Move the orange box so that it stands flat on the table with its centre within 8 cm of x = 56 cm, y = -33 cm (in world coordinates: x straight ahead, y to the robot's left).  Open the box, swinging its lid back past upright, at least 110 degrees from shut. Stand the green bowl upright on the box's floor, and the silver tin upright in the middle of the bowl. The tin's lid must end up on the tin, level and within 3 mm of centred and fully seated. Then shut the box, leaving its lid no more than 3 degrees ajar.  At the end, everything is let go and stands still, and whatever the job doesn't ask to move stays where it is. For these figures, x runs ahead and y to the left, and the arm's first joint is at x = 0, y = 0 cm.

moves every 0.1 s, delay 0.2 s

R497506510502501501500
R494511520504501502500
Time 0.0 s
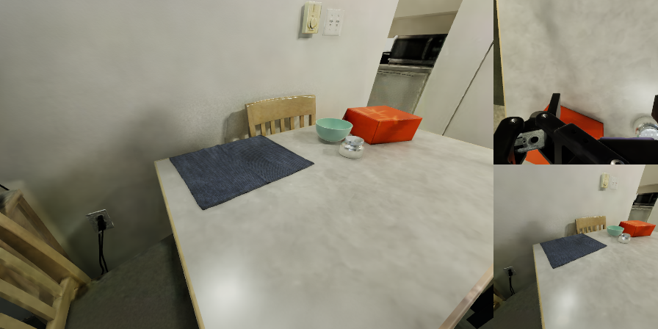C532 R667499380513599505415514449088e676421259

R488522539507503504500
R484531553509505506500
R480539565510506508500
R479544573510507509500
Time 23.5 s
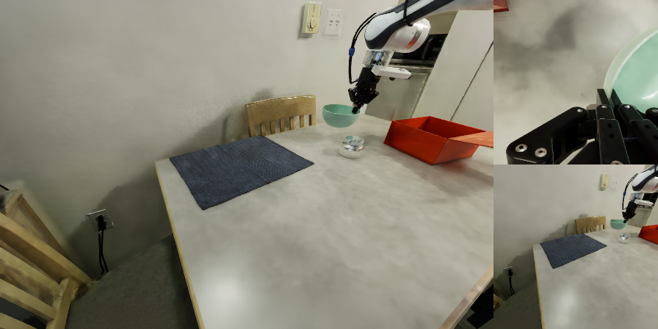C532 R618562455486599499403486479004e648473339

R576465460497468498497
R577479459497466499497
R577488459498465499497
R577494460498464499497
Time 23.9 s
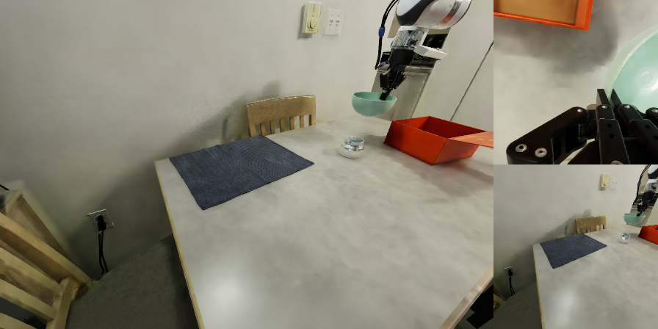C532 R642550450488599495414487451004e657461335

R577496460499464499497
R571495462499465499497
R567494464499467499497
R551493469499473498497
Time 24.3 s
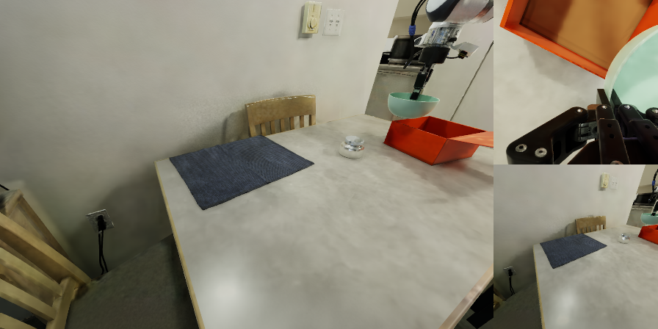C532 R665550444490599491432487428004e665456333

R537493473499478498497
R517493478499486499497
R504494482499491499497
R498494485499494498497
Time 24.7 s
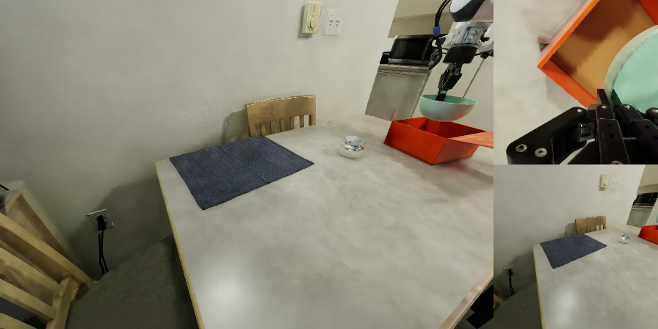C532 R683550438493599489453487413004e671452330

R497494487499496498497
R498494488500497498497
R499493488500497498497
R500494489
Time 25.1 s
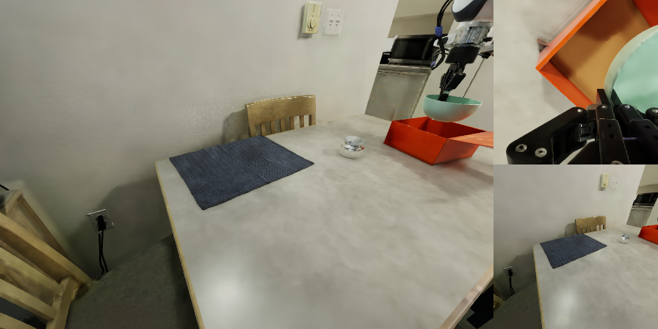C532 R683550437493599488456487411004e672452330

R500497491
R501500495
R501503499
R501504501
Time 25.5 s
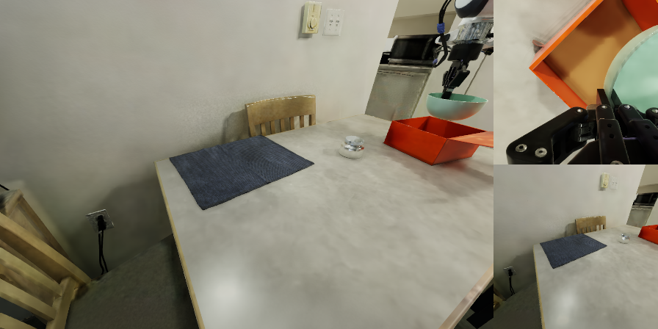C532 R682548434495599488458487410004e672449328

R501504503
R501502503
R500500503
R500500503
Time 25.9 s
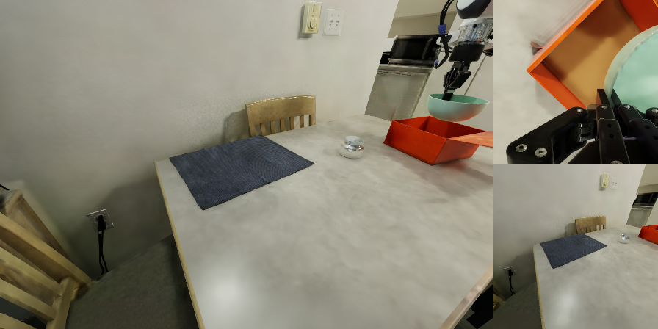C532 R683549434495599488458487410004e672448327

R500500503
R500500503
R500500503
R500500503
R500500503
R500500503
R500501502
R500502501
R500502501
hold
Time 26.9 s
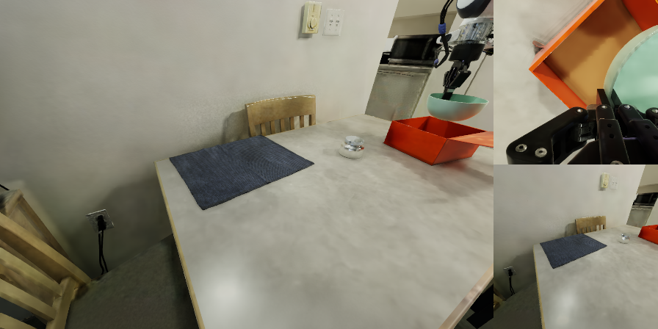C532 R683548434495599489458488410004e672448327

hold
hold
hold
hold
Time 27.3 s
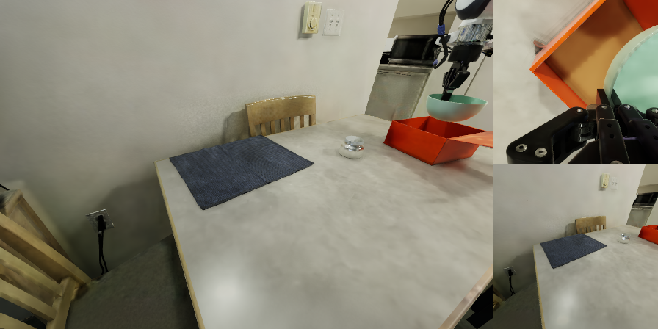C532 R683549435495599489458488410004e672449328

R500499498
R500511501499502500497
R500523505499503500497
R500543507499504500497
R500558509500504500497
R499564510501504500497
R498564509501503501497
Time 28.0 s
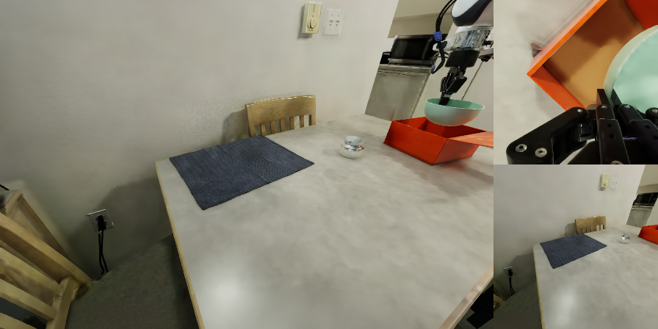C532 R683555435495599487457486411004e672452330

R497550508502503501497
R497537508502503502497
R497526507503503502497
R496521507503503502497
